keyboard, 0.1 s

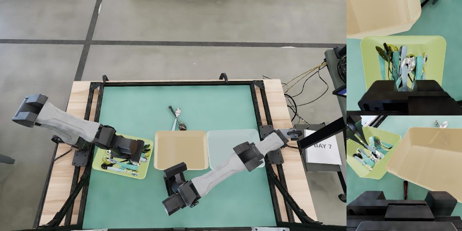R -15 1000 113, -40 74 55, 89 18 41, 37. L -255 958 243, 19 98 -5, -21 -1 -98, 8. Camera 1019, -1 91 42, 100 1 0

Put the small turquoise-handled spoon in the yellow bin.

R> x3 L> x8
